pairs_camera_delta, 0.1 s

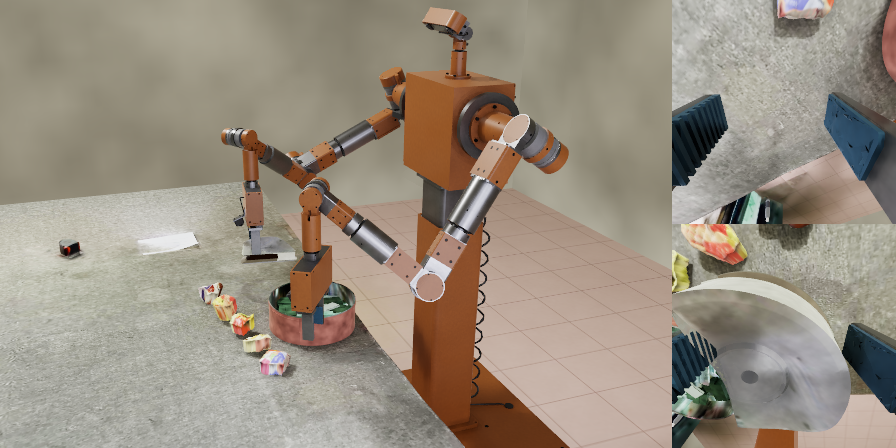R -219 56 1978, 2 97 24, -18 -23 96, 86. L -49 220 1578, 1 94 34, 26 -33 91, 65. Camera 888, 0 -94 -34

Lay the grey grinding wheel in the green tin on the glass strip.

R: position x=+39 y=+35 z=-71 rotation rx=+1.4 ry=-12.8 rz=-4.0 grip=-41 | L: position x=+0 y=+0 z=+0 grip=+1
